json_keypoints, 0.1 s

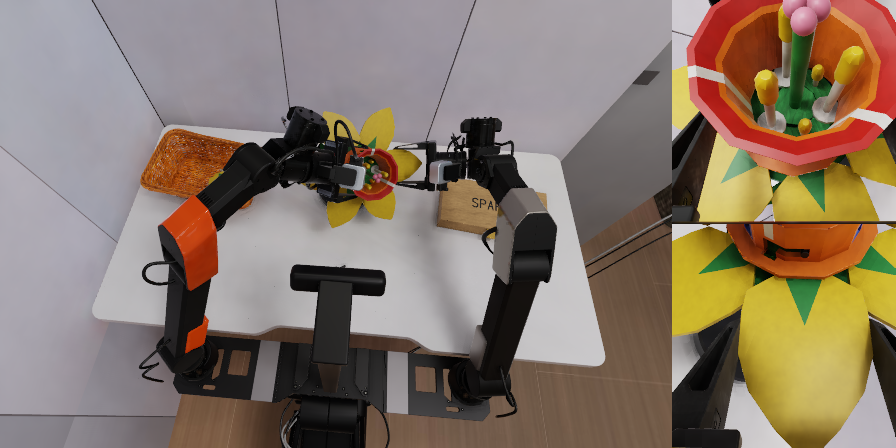R 412 -112 201, 7 97 -23, 70 12 71, 73. L 349 -22 253, 39 -71 -59, -76 11 -65, 96. Camera -106 -4 889, 46 2 -89, 8 -100 1
{"right": {"points": [403.4, -228.7, 229.2, 379.6, -117.9, 168.1, 444.7, -106.9, 234.2]}, "left": {"points": [301.6, 62.6, 323.5, 305.3, -15.8, 215.9, 392.8, -28.9, 290.6]}}

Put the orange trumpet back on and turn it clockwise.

{"right": {"points": [404.4, -229.3, 226.9, 384.5, -117.3, 171.4, 441.4, -108.3, 227.2]}, "left": {"points": [281.5, 89.8, 344.6, 284.6, 7.9, 239.3, 376.0, 1.5, 311.6]}}
